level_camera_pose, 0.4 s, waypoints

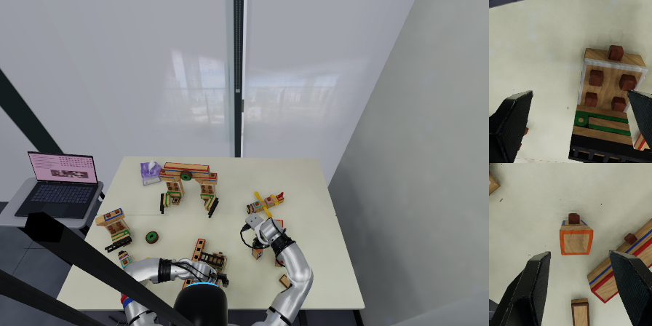R 81 873 398, -16 97 19, 76 0 65, 47. L -82 919 268, 20 97 12, -97 18 19, 79. Camera 1000, 2 73 68, 100 -2 0
R520718350484597519576500565047 L480730317520597512403518519079

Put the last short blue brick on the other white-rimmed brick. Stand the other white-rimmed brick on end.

R520718350484597519576500565048 L474731323506597523404499527080
